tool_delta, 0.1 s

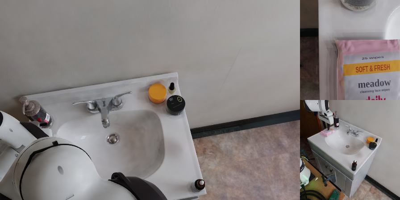R -375 880 218, 1 100 0, 99 -1 15, 52. Camera 949, 0 89 45, 100 0 0

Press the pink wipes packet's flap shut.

R501498502501500500499
